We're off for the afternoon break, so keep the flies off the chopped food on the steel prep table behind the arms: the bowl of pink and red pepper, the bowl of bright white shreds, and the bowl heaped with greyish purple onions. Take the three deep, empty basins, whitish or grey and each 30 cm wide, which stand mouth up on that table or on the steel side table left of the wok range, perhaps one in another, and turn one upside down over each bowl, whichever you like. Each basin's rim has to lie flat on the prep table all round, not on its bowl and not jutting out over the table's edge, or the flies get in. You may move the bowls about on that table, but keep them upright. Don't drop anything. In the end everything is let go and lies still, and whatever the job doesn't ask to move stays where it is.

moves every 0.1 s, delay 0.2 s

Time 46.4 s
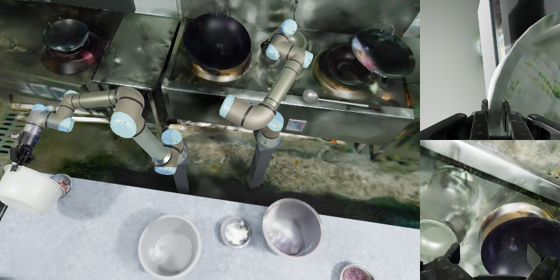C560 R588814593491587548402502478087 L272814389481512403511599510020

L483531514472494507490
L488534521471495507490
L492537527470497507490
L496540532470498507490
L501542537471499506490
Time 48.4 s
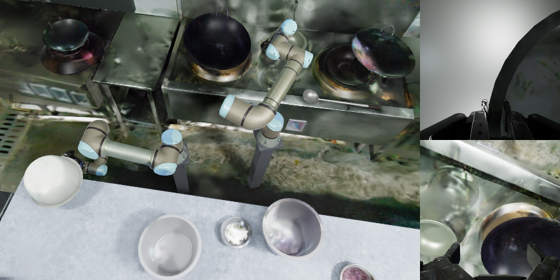C560 R588814593491587548402502478087 L284883445496403478482523404021

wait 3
L499506501
L497512501502500499490
L496517501
L496517500503500499490
L496517500503500499490
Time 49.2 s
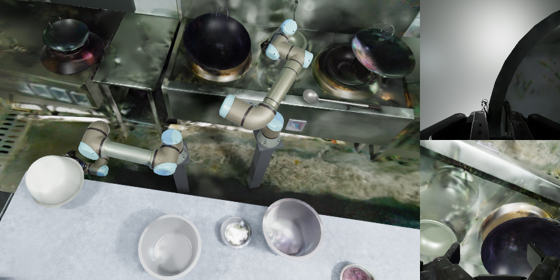C560 R588814593491587548402502478087 L283888446495403476482524405021

L496517500503500499490
L498512500
L499512500502500500490
L500513500
L500517499503500499490
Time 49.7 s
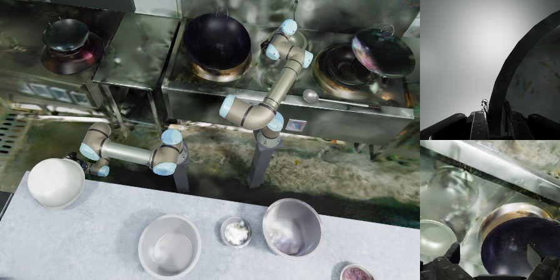C560 R588814593491587548402502478087 L282894446495404472483528406021

L500517499503500499490
L500517499503500499490
L500517500503500500490
L500517499
L500517500503500499490
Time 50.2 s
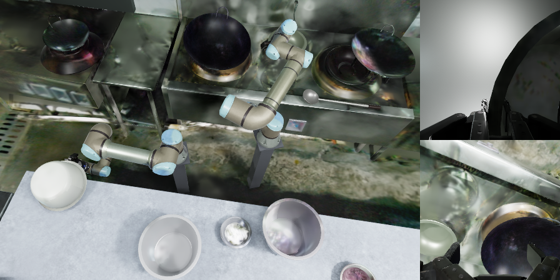C560 R588814593491587548402502478087 L282900445494405469483532407021

L500517499
L500518499503500499490
L500518498503500499490
L500518498504500499490
L500514499
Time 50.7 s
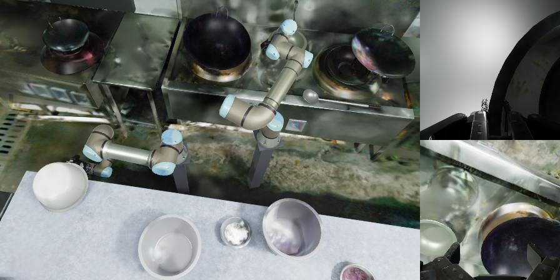C560 R588814593491587548402502478087 L282908445493407465483536408020

L500512500
L500507500500500500527
L500504499500500500527
L500501499500500500527
L500501499500500500519
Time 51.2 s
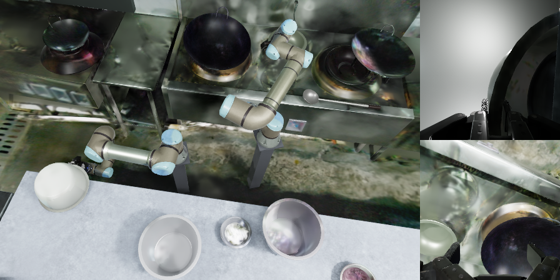C560 R588814593491587548402502478087 L282912445493407463483537409028

L500501499500500500507
hold
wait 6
L500506503502501499500
L501511506503503498500
L501515508505504497500
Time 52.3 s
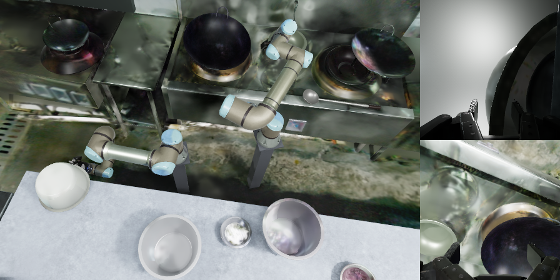C560 R588814593491587548402502478087 L282912445493407463483538409047

L501514508505504498500
L501515508505504498500
L502515508504503498500
L501509505503502498500
L501507508506504496500
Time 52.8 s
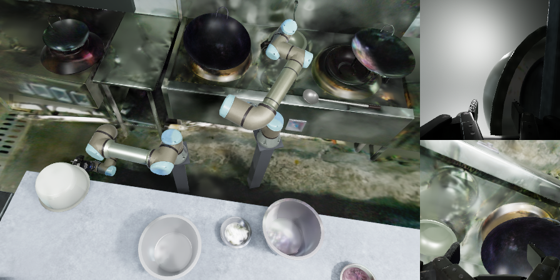C560 R588814593491587548402502478087 L282919448487411457479545413047

L501505511510507495500
L501504513510507495500
L501501512511507494460
L501501513513508492460
L500499515516509490460
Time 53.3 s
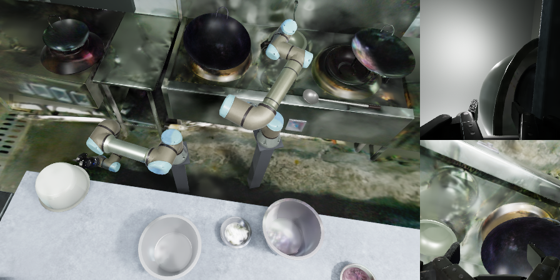C560 R588814593491587548402502478087 L283923452477418447476557421046

L500499513516509489470
L500498509513506490485
L500497506511505492495
L500497503509503493500
L500497504509504493500
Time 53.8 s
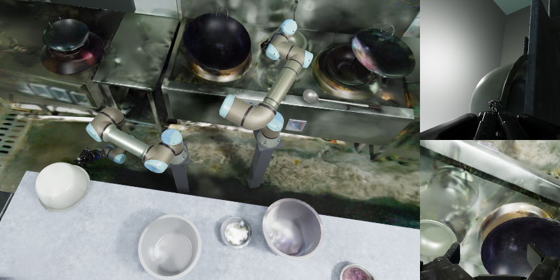C560 R588814593491587548402502478087 L283923457459437435479577440000

L501497503511504491500
L500496502514504489500
L501495501516503486499
L500495500516502485499
L501494500515501485499
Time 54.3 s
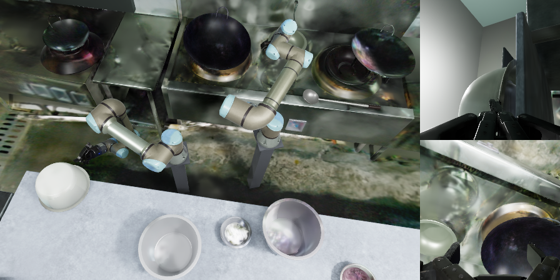C560 R588814593491587548402502478087 L283923457446458427489589457000

L500493499514501487499
L500492499511500489500
L500493499509499491499
L500494500508499492499
L500494500508499492499
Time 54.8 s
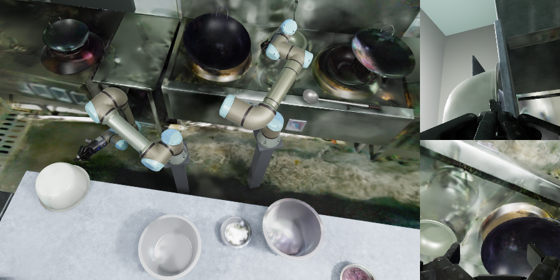C560 R588814593491587548402502478087 L283920456440487421509597477000

L500491499511498490500
L500490498512497487500
L500489499512496488499
L500490498510496491499
L500491498509496493499
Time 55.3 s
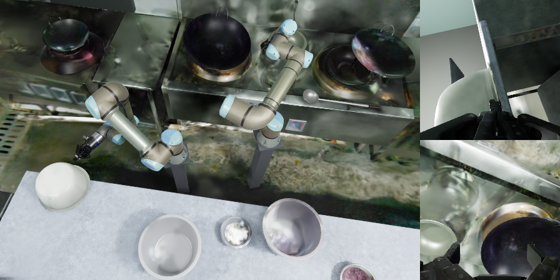C560 R588814593491587548402502478087 L283917456443511418526596494000

L500492498508496492500
L500489498510495490499
L500487498512494489499
L500486497514492487499
L500487497514491487499
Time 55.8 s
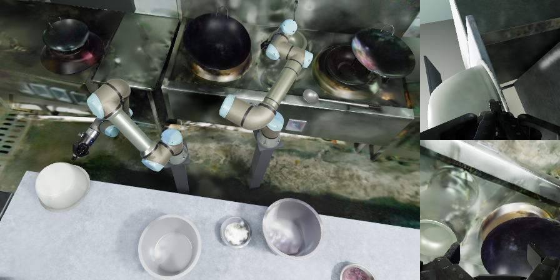C560 R588814593491587548402502478087 L284914455451529418538592510000

L497490493509493492499
L496494488504495497499
L494498485500497500499
L494499484500496500500
L495500485500497500500
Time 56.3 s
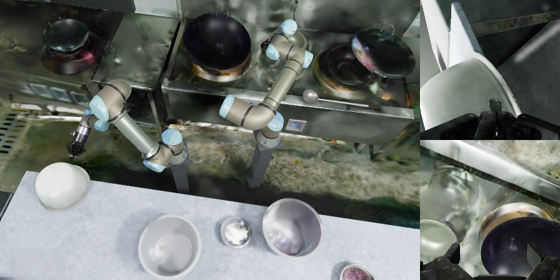C560 R588814593491587548402502478087 L283911451464544418546585525000

L495500485500496500499
L495500485500497500500
L494500485500497500499
L496500485500497500500
L496499485500497500499
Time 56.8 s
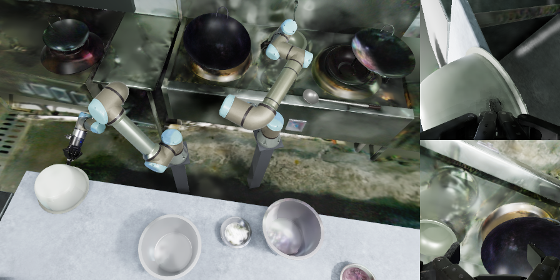C560 R588814593491587548402502478087 L280911443469544416545585528000

L498499484500496500500
L498500484500497500500
L497500484500496500499
L497500484500497500500
L497499483500497500499
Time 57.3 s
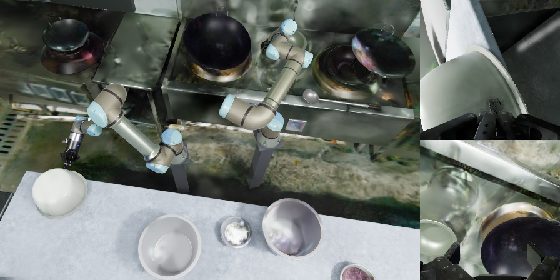C560 R588814593491587548402502478087 L279911436474544414543585531000

L498500487
L498500487500497500499
L497500487500497500499
L498500484500496500499
L497500484500497500499
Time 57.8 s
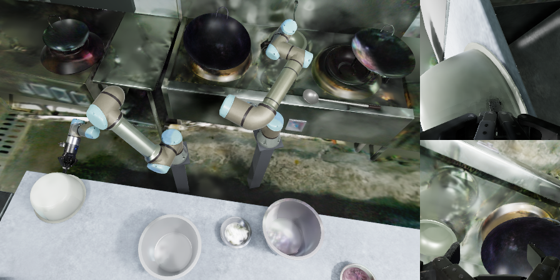C560 R588814593491587548402502478087 L278911429478544413542585533000

L498500484500497500499
L497500483500497500499
L498500483500497500499
L498500486500497500499
L501482503506497499499
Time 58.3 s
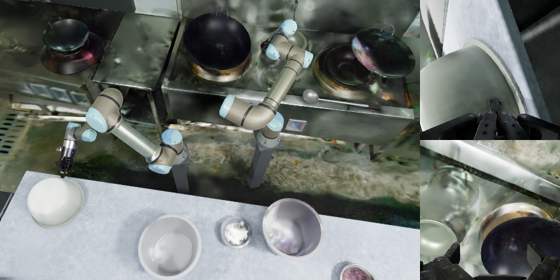C560 R588814593491587548402502478087 L277911422482544412540585535000

L503465518512498499499
L503456523517496499540
L502462517517495499540
L501466512518493498540
L502465510519493499529
